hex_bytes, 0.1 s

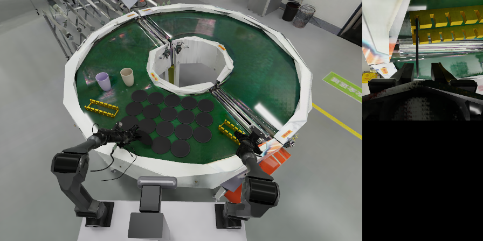R 380 889 487, 42 68 60, -73 -15 67, 24. L -209 933 522, 57 72 40, -60 69 -40, 4. Camera 1011, 2 83 56, 100 -3 0

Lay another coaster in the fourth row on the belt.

803807806800800800B8D800800800800800800FFF
